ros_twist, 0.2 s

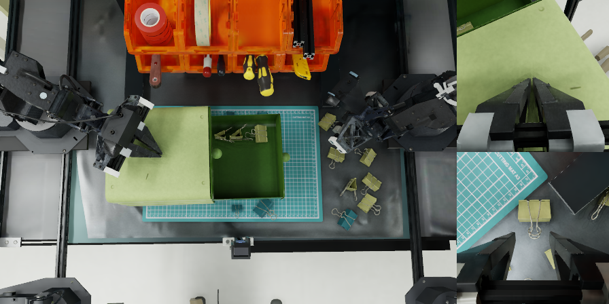R -35 -255 59, 22 25 -94, 75 -66 0, 36. L -138 164 237, -31 -68 -67, -91 41 1, 0. Camera -275 24 1008, 18 0 -98, -1 -100 0

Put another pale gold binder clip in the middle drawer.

right_twist: {linear: {x: 0.013, y: 0.007, z: -0.048}, angular: {x: 0.00, y: 0.00, z: 0.02}}
right_gripper: {position: 0.031}
left_twist: {linear: {x: 0.002, y: 0.001, z: 0.000}, angular: {x: -0.02, y: -0.03, z: 0.00}}
left_gripper: {position: 0.000}
